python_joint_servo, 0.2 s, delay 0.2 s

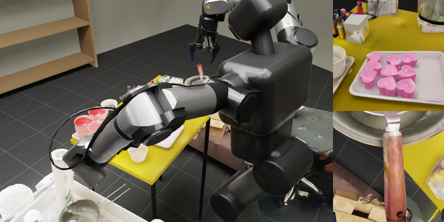R joints 56 -151 -68 -85 58 -74 -14, 445 -229 190, 5 5 -100, 67 74 7, 89. L joints -8 105 -57 -81 24 -82 50, 290 372 163, 46 -86 -24, -88 -47 0, 99. Camera -439 876 843, 59 -58 -56, -70 -72 0
right.servo_j([0.978, -2.635, -1.188, -1.479, 1.010, -1.296, -0.241])
right.gripper.move(0.089)
left.servo_j([-0.148, 1.839, -0.991, -1.415, 0.417, -1.434, 0.867])
left.gripper.move(0.099)

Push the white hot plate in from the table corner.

right.servo_j([0.882, -2.558, -1.101, -1.507, 0.973, -1.319, -0.305])
right.gripper.move(0.090)
